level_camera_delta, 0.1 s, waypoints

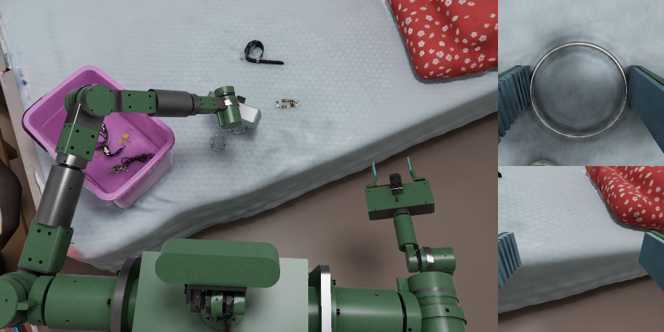R 396 1079 421, 6 33 94, 95 -31 5, 86. L -15 1221 628, 11 97 23, 92 -1 -39, 70. Camera 1237, 1 93 36, 100 -2 0

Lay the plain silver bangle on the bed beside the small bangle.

R494493509500500500500 L499500500500501500516
